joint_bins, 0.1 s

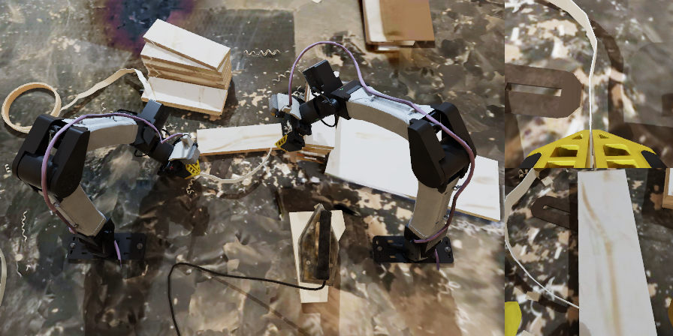R joints 35 112 78 -25 -42 -47, 306 -47 100, -8 76 -64, 100 8 -2, 94. L joints -22 100 47 -34 52 76, 200 176 40, -27 -74 -61, -96 24 14, 1. Camera -179 6 962, 39 1 -92, 1 -100 -1

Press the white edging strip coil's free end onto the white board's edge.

132 134 132 135 129 135 255 130 125 124 135 126 121 0
